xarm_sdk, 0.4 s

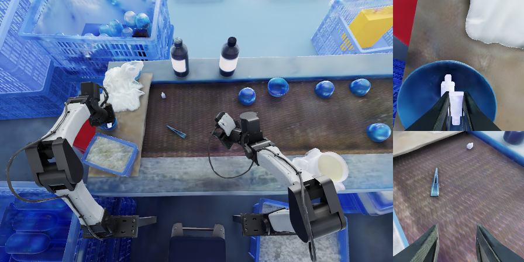R 364 -117 135, 48 66 -58, 81 -59 0, 41. L 445 368 83, 22 9 -97, 31 -95 -2, 16. Camera 48 -44 918, 37 1 -93, -1 -100 -2
right.set_servo_cartesian([364.1, -117.4, 134.9, -179.6, -54.7, 53.5])
right.set_gripper_position(356)
left.set_servo_cartesian([445.2, 367.5, 82.7, -179.0, -13.5, 17.9])
left.set_gripper_position(136)

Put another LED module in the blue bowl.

right.set_servo_cartesian([364.1, -117.3, 134.9, -179.7, -54.8, 53.5])
right.set_gripper_position(366)
left.set_servo_cartesian([443.6, 368.9, 73.8, -179.3, -13.1, 18.4])
left.set_gripper_position(0)
